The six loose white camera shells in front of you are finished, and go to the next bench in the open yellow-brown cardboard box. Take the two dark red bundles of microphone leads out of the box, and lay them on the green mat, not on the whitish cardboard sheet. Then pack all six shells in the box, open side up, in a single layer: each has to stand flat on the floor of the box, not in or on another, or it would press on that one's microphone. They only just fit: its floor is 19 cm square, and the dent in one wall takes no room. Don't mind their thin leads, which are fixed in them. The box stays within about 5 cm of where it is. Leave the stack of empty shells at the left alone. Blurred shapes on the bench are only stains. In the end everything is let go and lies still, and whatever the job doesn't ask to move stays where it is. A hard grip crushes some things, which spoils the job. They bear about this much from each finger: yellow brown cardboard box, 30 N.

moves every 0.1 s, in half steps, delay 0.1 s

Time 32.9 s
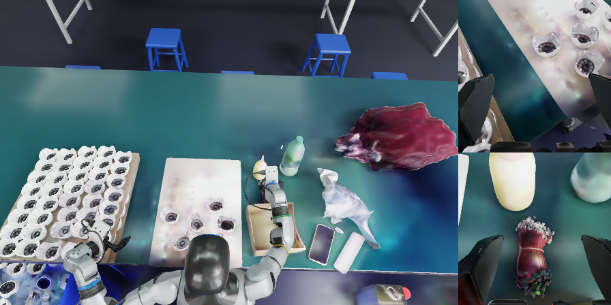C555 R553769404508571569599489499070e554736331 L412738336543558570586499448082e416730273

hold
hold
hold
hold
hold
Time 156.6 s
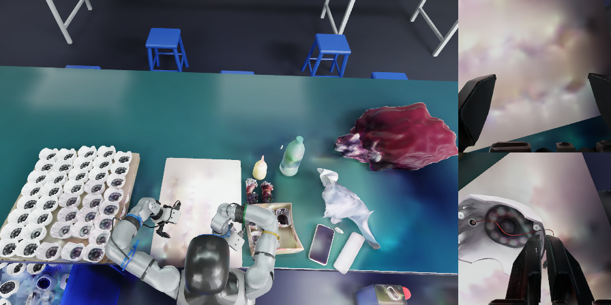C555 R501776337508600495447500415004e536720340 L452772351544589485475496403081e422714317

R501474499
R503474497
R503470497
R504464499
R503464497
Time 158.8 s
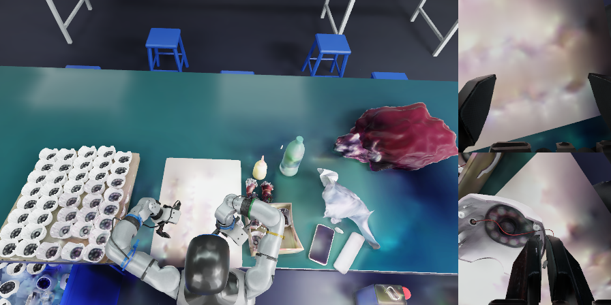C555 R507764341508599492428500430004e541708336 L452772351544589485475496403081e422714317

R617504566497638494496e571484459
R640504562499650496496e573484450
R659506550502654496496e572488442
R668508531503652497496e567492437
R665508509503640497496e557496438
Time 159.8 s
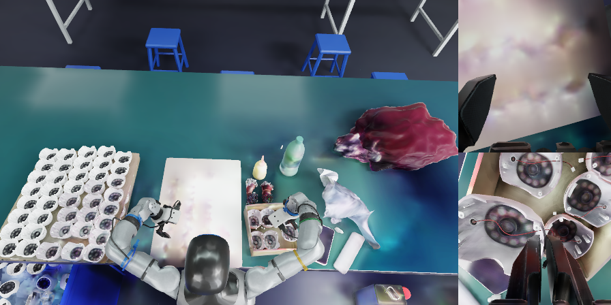C555 R563765354492599492453503588004e566705315 L452772351544589485475496403081e422714317

R504504499
R503504497
R501504499
R501504499
hold
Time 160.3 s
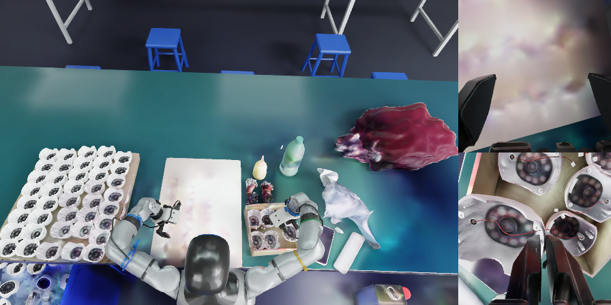C555 R563765354492599493456503590004e566705315 L452772351544589485475496403081e422714317

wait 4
R503512500
R501524499
R504532499
R504532499
R501532499501502499496
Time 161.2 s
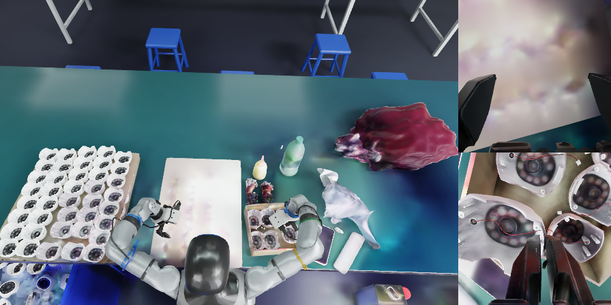C555 R564770354492599491456504590004e566706316 L452772351544589485475496403081e422714317

R501530501
R500532500
R500532500
R501532501
R501532501
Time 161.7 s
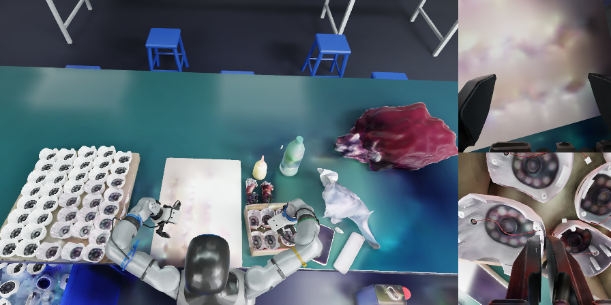C555 R563777353492599492457504590004e566709318 L452772351544589485475496403081e422714317

R504530502
R504530499
R506528497
R504524499
R503518500
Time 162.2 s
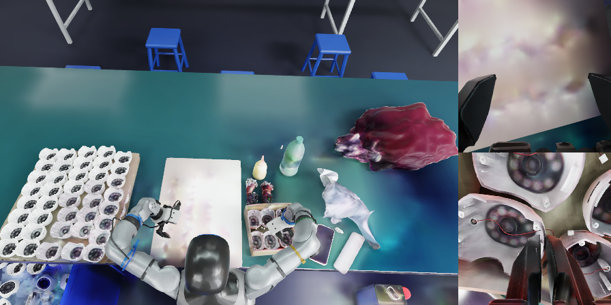C555 R563784353492599492457504590004e565712320 L452772351544589485475496403081e422714317

R504512502
R506508500
R506506500
R504502499
R503500500499500499514
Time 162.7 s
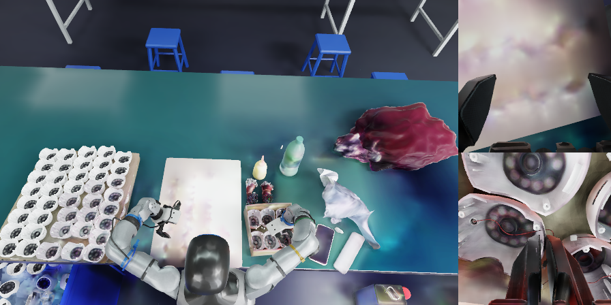C555 R563787353492599492457504590004e565713321 L452772351544589485475496403081e422714317

R503500500499500499509
hold
R503500497
R503500497
hold
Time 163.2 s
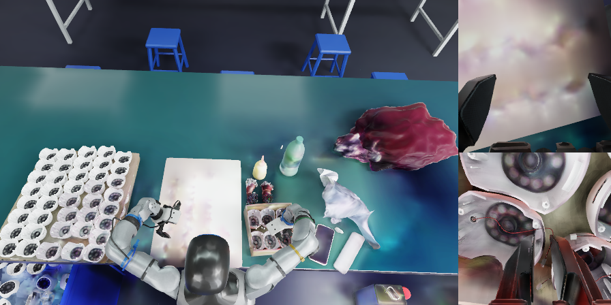C555 R564787353493599492457504590013e565713321 L452772351544589485475496403081e422714317

R501488499
R501476499
R499466501
R496466498
R494466500
R494478500
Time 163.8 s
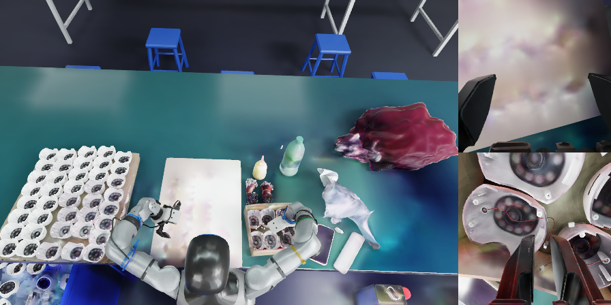C555 R565781353494600492457505590013e565710319 L452772351544589485475496403081e422714317

R494478500
R493472501
R494466503
R493466501
R493466501
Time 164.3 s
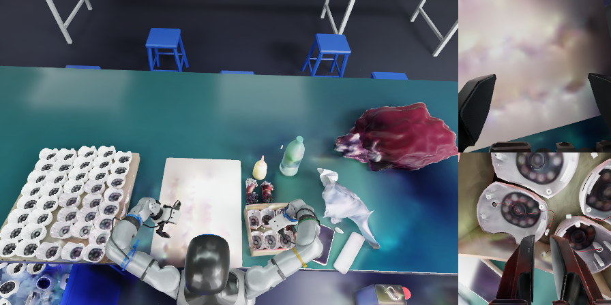C555 R565775353494599492457505590013e566708317 L452772351544589485475496403081e422714317

R490476504
R491486505
R491494505
R491494508
R491494508
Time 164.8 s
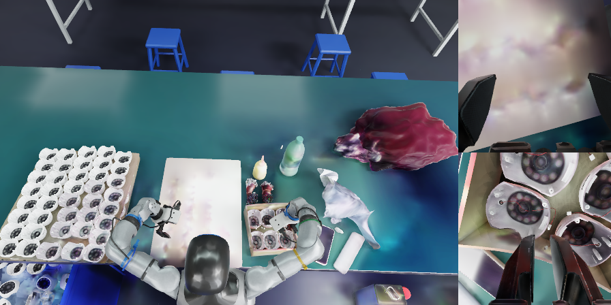C555 R565772352494599491457506590013e566706316 L452772351544589485475496403081e422714317

R491494508
R493496507
R497498503
hold
hold
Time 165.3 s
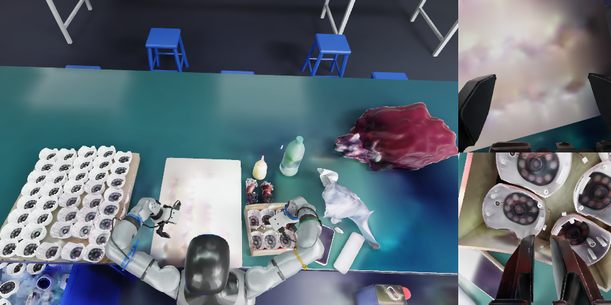C555 R564771353493599492457505590013e566706316 L452772351544589485475496403081e422714317

hold
R496490501500500500540
R492478500500500500540
R489470499500500500540
R490470495500500500535
R490472495500500500522
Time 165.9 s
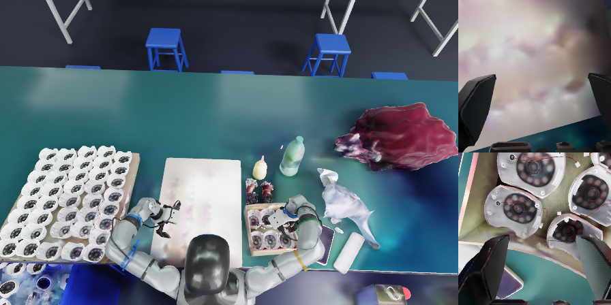C555 R563767353493599492456504590066e566705315 L452772351544589485475496403081e422714317

R485474495498500507508
R480476496497500514500
R478474496498500518500
R482476498499500517500
R479478498499500517500
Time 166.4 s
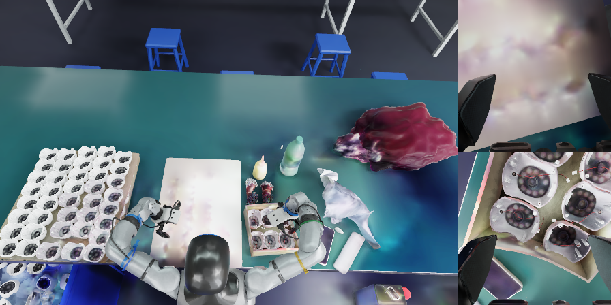C555 R559761352486599491456502590081e566704313 L452772351544589485475496403081e422714317

R475478499498500518500
R472478499498500521500
R477482499499500517500
R486490499501500510500
R496496498
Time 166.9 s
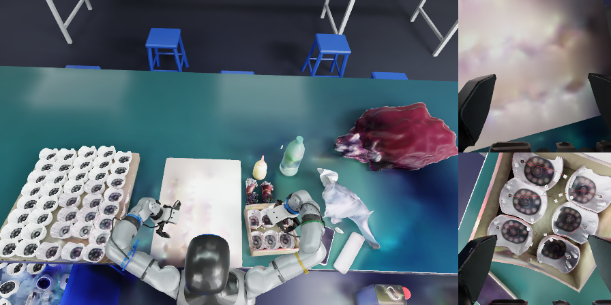C555 R555757352474596490456498590081e566703313 L452772351544589485475496403081e422714317

hold
hold
hold
hold
hold
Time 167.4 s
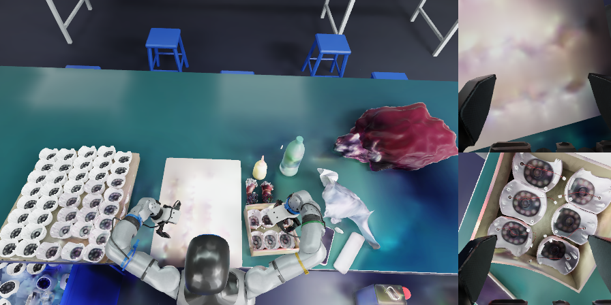C555 R554757352473596490457497590081e567703312 L452772351544589485475496403081e422714317

hold
hold
hold
hold
hold
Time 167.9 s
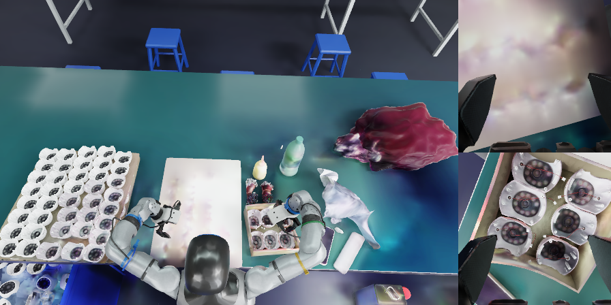C555 R554757352473596490457497590081e567703312 L452772351544589485475496403081e422714317

hold
hold
hold
hold
hold
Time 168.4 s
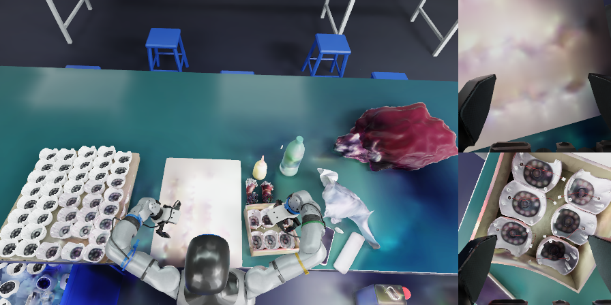C555 R554757352473596490457497590081e567703312 L452772351544589485475496403081e422714317

done
